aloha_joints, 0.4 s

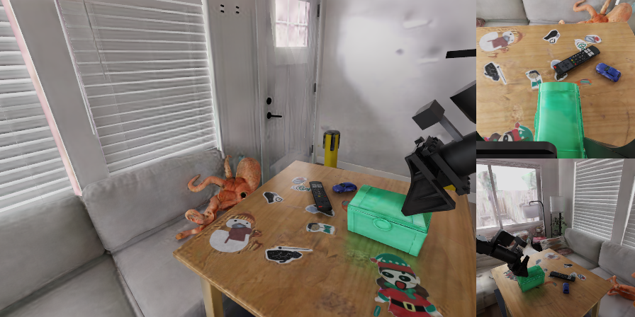R joints 5 91 60 -12 1 0, 415 36 99, 74 6 -67, 8 -100 0, 74. Camera 355 521 358, 71 -61 -36, -67 -74 -8
[0.091, 1.586, 1.055, -0.207, 0.009, 0.005, 1.00]

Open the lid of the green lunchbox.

[0.083, 1.646, 1.075, -0.112, 0.003, 0.000, 1.00]
